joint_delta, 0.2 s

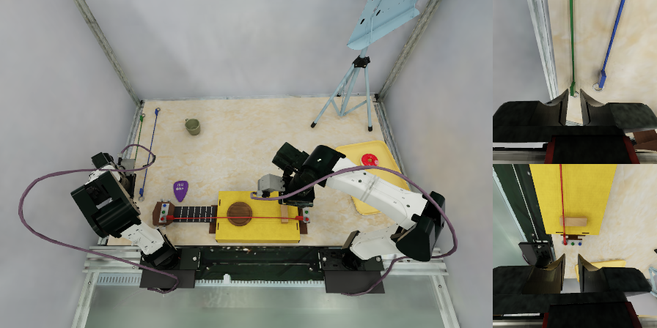R joints 52 77 73 -77 -6 -37, 144 -128 182, 0 21 -98, 100 0 0, 25. L joints 38 93 49 -28 0 35, 224 512 24, 24 21 -95, 7 -98 -20, 24. Camera -162 0 960, 50 4 -87, 1 -100 -4

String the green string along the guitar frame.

R500500500500500500501 L500506501509502504501
